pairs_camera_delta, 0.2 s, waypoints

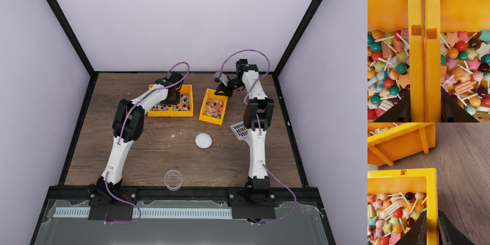R 182 -165 1111, -66 28 70, 27 -78 57, 10. L -73 -119 1112, -2 11 99, 100 -1 2, 22. Camera 953, 0 -50 -86

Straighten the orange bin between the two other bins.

R: position x=-7 y=+7 z=+9 rotation rx=+0.5 ry=-0.6 rz=-1.5 grip=-10 | L: position x=-3 y=+1 z=-8 rotation rx=-0.1 ry=-0.1 rz=+0.0 grip=+21
